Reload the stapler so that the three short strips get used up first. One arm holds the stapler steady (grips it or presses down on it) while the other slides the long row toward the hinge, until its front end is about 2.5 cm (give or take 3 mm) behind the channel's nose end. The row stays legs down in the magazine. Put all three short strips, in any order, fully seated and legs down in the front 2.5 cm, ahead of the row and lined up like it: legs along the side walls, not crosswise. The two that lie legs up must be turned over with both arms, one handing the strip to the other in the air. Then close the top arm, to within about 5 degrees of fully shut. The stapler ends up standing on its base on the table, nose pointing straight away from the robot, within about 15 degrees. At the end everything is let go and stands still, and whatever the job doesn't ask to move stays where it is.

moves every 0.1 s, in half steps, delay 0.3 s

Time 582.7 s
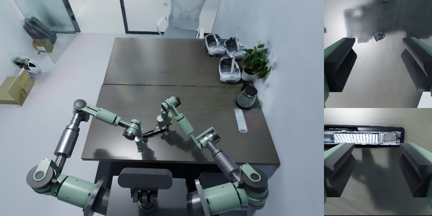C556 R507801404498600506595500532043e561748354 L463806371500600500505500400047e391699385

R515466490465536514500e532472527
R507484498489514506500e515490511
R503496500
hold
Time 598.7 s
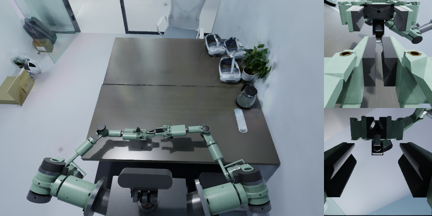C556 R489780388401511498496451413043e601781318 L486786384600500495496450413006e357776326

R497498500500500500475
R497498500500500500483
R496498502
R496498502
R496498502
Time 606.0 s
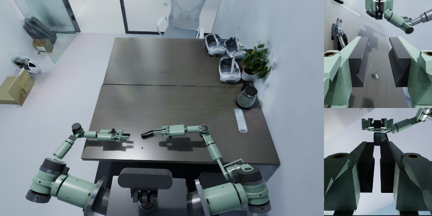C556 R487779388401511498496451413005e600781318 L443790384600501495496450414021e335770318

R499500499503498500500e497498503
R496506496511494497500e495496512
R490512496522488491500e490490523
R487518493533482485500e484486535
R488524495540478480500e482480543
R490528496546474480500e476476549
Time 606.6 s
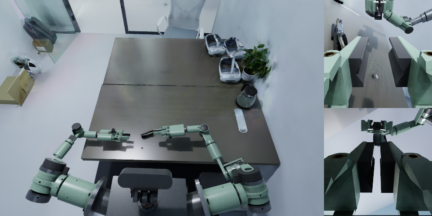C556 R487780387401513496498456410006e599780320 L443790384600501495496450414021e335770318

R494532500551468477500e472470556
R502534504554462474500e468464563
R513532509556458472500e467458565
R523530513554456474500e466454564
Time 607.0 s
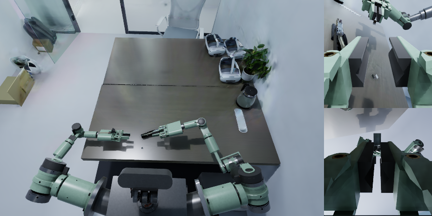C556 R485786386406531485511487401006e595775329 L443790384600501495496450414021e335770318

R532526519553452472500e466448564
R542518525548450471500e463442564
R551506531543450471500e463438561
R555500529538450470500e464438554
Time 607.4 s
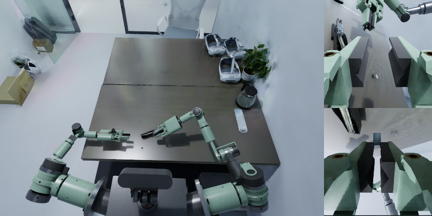C556 R489794388422557475544522413005e588766343 L443790384600501495496450414021e335770318

R559488530531452472500e465438549
R561478529526456475500e469440542
R559472527522460477500e472446536
R555468523518466478500e474448531
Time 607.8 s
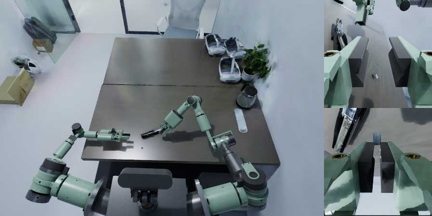C556 R500796394448580472578532446005e581754355 L443790384600501495496450414021e335770318

R547466519512470481500e478454526
R537470513506476484500e481460521
R527478509505484488500e488472513
R514486505503490494500e493486507
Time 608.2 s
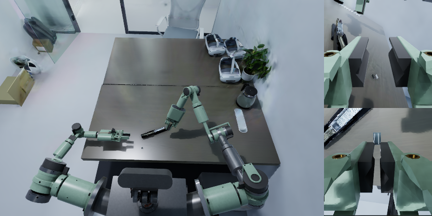C556 R513790399471592473594523476005e575743362 L443790384600501495496450414021e335770318

R506494503e497494503
hold
hold
hold
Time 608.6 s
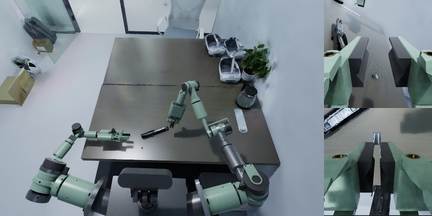C556 R518786401480594473598517487005e572737365 L443790384600501495496450414021e335770318

hold
R497512500506494497500e494508495
R489540506521478492500e478526480
R477564516538462486500e460544463
R467568521546452480500e447552451
R461550521546450480500e446550447
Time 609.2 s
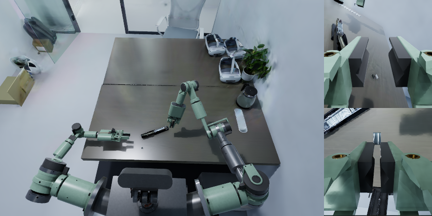C556 R517788402483596477598516492006e571739364 L443790384600501495496450414021e335770318

R458528516539458484500e453542451
R469512510525474491500e470526467
R487504502510490495500e488510486
hold
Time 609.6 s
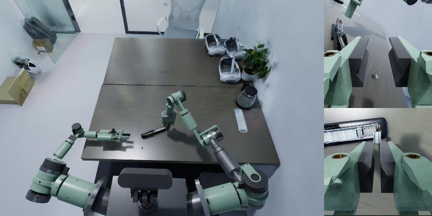C556 R510799407499600506596499530005e561748355 L443790384600501495496450414021e335770318

hold
hold
hold
R503502500
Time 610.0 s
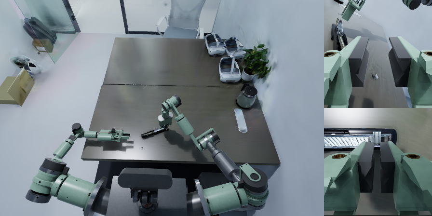C556 R507801407502599514593493537006e558751351 L443790384600501495496450414021e335770318

R503504500
R501504499
R501504499
R501504499
R501504499
R501506499
R501506499
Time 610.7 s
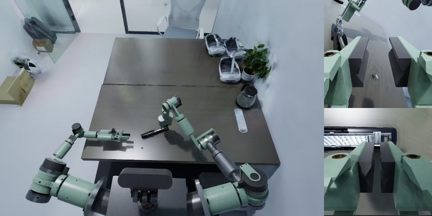C556 R508801407502599514593493537006e558752351 L443790384600501495496450414021e335770318

R501504499
R503504500
R503504500
hold
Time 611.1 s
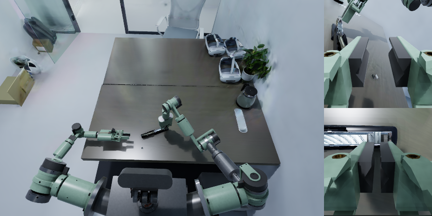C556 R508803406502599514593493537006e559752350 L443790384600501495496450414021e335770318

hold
hold
hold
hold
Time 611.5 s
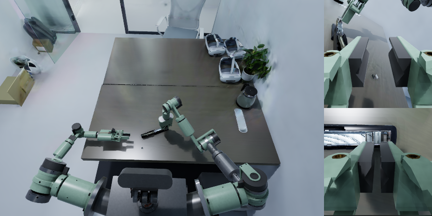C556 R508803406502599514593493537006e559753350 L443790384600501495496450414021e335770318

R499502499
R500504500
R500506500
R499504499
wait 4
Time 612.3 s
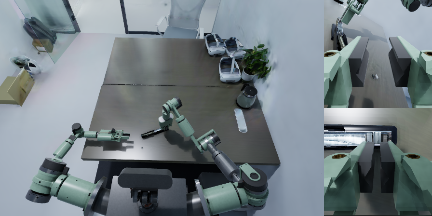C556 R508804406502599514593493537006e559753350 L443790384600501495496450414021e335770318

R501500499
R500502497
R500502497
hold
hold
hold
hold
R499500499
R499498499
hold
hold
hold
hold
R500502500
R499502501
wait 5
R499498501
R496494502
R497494500
hold
hold
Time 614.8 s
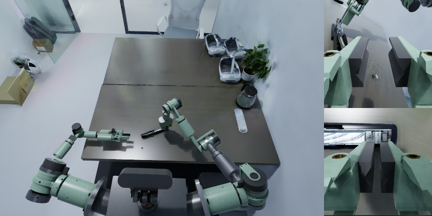C556 R508804406502599514593493537006e559753350 L443790384600501495496450414021e335770318

hold
R499500501
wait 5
R499500501500500500517
R499500501500500500517
R500500500500500500513
hold
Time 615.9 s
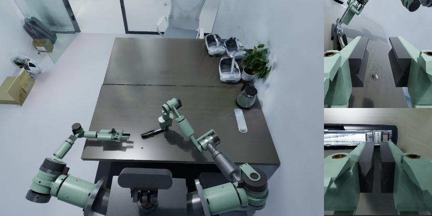C556 R508804406502599514593493537007e559753350 L443790384600501495496450414021e335770318

hold
hold
hold
R500488500
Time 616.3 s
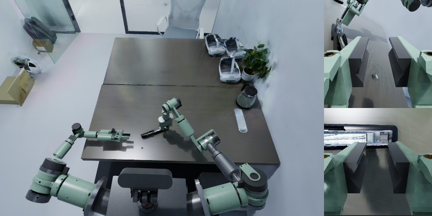C556 R508804406502599514593493537021e559753350 L443790384600501495496450414021e335770318

R500476500
R500476500
R500488500
hold
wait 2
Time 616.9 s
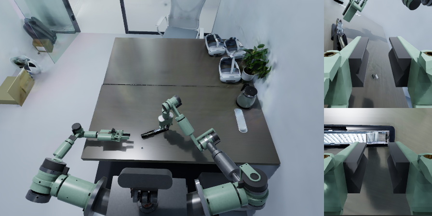C556 R508800406503599514592492537021e558751351 L443790384600501495496450414021e335770318

R506504497492508503500e506494508
R522508488474528511500e525482526
R536500476455548519500e544468541
R537482474447558522500e554460547
R527466479448554520500e550458543
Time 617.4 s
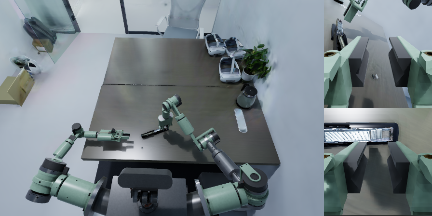C556 R508801405500600508595497532021e559750353 L443790384600501495496450414021e335770318

R515466490467534515500e534470528
R506484497489512506500e515488511
hold
hold
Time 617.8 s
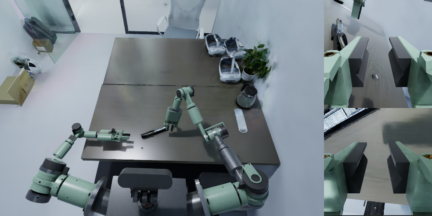C556 R515797400483595476598515491021e569743361 L443790384600501495496450414021e335770318

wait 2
R499502499499502501500e501500501
R495506493495508506500e508508497
R491512486490516510500e517520491
R485518478485524513500e526532483
